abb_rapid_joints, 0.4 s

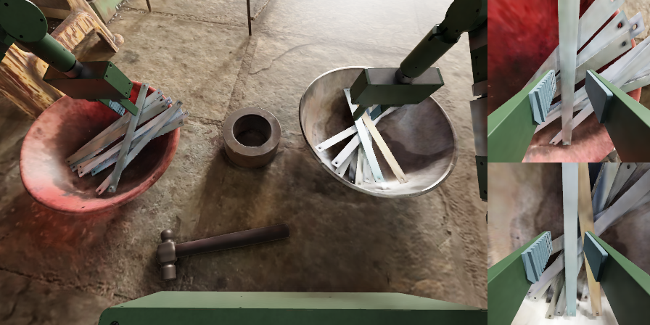R joints 145 -88 -102 -65 11 112 10, 593 -253 104, 12 0 -99, 1 -100 0, 40. L joints -129 -65 124 -87 -46 96 -24, 599 391 117, 12 -18 -98, -15 -98 16, 36. Camera 226 71 579, 43 1 -90, 1 -100 0
T_ROB_R: MoveAbsJ [144.8,-87.6,-102.2,-64.5,11.3,111.6,10.4], vmax, fine, tool0;
T_ROB_R: g_MoveTo 39.7;
T_ROB_L: MoveAbsJ [-128.9,-64.6,124.3,-87.0,-46.3,95.6,-23.7], vmax, fine, tool0;
T_ROB_L: g_MoveTo 36.2;

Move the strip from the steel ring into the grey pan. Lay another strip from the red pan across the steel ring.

T_ROB_R: g_MoveTo 39.3;
T_ROB_L: MoveAbsJ [-127.3,-64.8,124.6,-85.7,-45.1,92.7,-21.8], vmax, fine, tool0;
T_ROB_L: g_MoveTo 36.0;
